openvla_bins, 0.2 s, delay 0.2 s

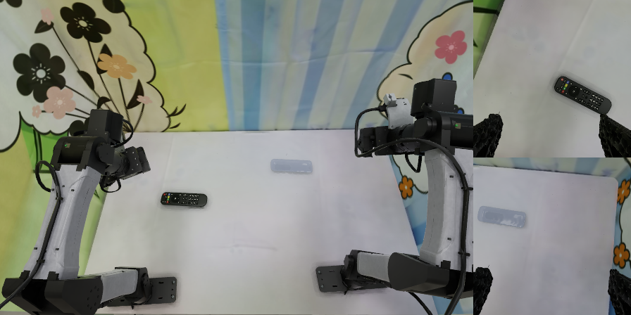R 360 -37 688, 1 3 100, 100 -7 0, 94. L -292 36 742, -7 19 98, 92 -36 13, 81. Camera 898, -3 -52 -86

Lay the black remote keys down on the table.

128 128 128 128 128 128 255 139 135 142 121 119 101 217
